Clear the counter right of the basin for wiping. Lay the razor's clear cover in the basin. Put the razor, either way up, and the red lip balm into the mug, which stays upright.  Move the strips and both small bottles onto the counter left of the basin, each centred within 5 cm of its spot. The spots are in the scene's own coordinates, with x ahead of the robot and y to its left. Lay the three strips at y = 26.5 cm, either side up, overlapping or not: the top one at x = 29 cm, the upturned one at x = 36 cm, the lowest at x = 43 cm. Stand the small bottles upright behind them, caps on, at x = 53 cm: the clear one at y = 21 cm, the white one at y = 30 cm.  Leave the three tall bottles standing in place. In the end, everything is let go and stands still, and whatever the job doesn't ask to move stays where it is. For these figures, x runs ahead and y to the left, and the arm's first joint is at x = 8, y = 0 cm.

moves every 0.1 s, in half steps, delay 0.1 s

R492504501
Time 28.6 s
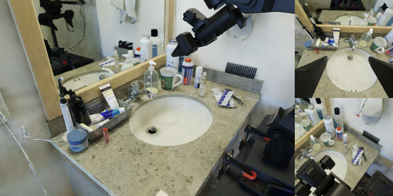C530 R525552414441566547562500578086

R467514503497496499500
R429532502494492496500
R397552499493488494500
R373574489492484492500
R359590476494482492500
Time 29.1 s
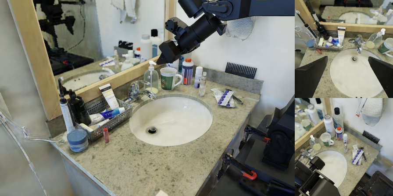C530 R509560414440569540557501582086

R354608458493482490500
R357622442493484490500
R371628429493484490500
R391622425496484491500
R415610430497486493500
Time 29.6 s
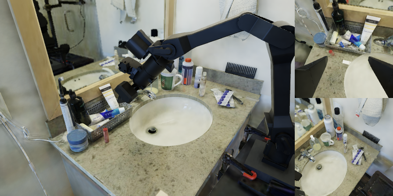C530 R473594398442577526543501590086

R441586443498490494500
R465552465499494498500
R486518487
R497502497
hold
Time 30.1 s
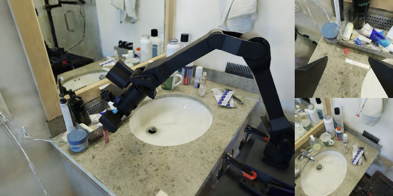C530 R465606390443579522538501593086

hold
hold
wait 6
R494506502500500500460
R489514505499500498460
R486518508499500498466
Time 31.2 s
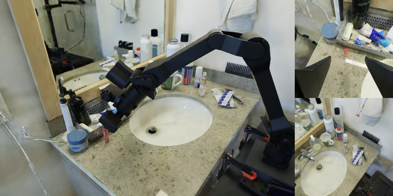C530 R465607391443579523538501592050

R487520506500500500488
R487520506500500500507
R487520506
R485518506
R483522507
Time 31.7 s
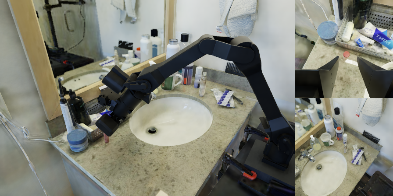C530 R462611392443579523538501592038

R482524508
R482524508
R485520506
R489512505
R492510501
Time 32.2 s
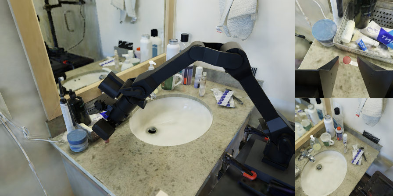C530 R458617394443579523539501592038

R496506502502500499469
R498502501502500499469
R499502503500500500485
R500502500500500500495
R500500500500500500495
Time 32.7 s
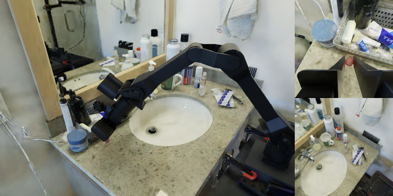C530 R457618394443579523538501592013

R499500498500500500495
R510480498
R523458497
R544432490
R558418484
R572416480
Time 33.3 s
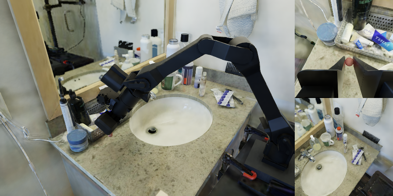C530 R464606392443579523538501592013

R574416479
R577420482
R578422479
R579420481
R578420479
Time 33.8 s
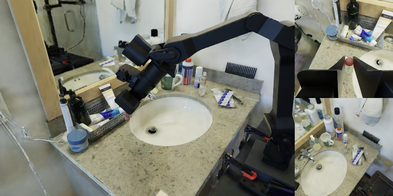C530 R483584387443579523538501593013

R545452489
R515486496
hold
hold
hold
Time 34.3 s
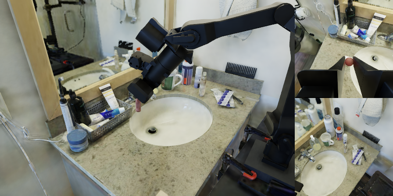C530 R489578385443579523538501592013

hold
R495498509499500498490
R490496542501504497490
R484494583502508499490
R483492627504512498490
R489494666504516498490
R505496698504518498490
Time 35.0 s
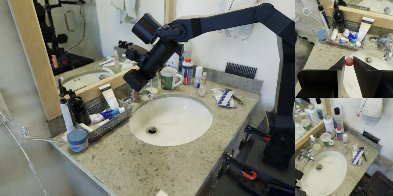C530 R485577409446579528546499589013

R528504723506520498490
R558510736506520499490
R587516737506522499490
R613518728508522499490
R631520703508520499490
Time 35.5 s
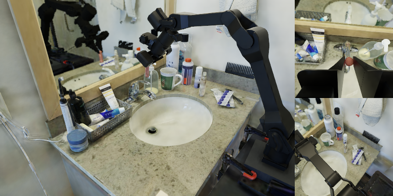C530 R499580462452578540560496580013

R635522673508516499490
R626526635506512498490
R603518597504510498490
R563510556502506499490
R524502520
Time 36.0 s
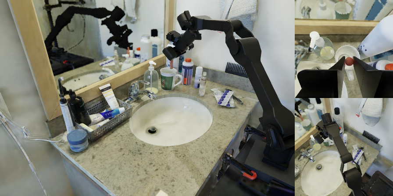C530 R530586499459577549570492571013

hold
hold
hold
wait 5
R495512504
R492524508
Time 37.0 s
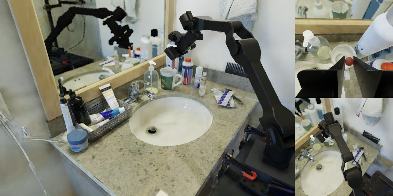C530 R530587499459576549570492571013

R493528509
R491530508
R491528508
R492528508
R492528508
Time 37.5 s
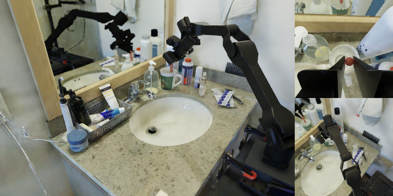C530 R528594501458576549569492572013

R496518506
R495518504
R492522508
R491530508
R491532508
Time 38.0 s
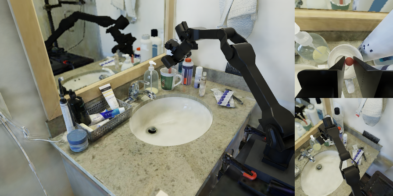C530 R526599502458576549569492572013

R493528509
R493526509
R493526509
R496516506
R495516504
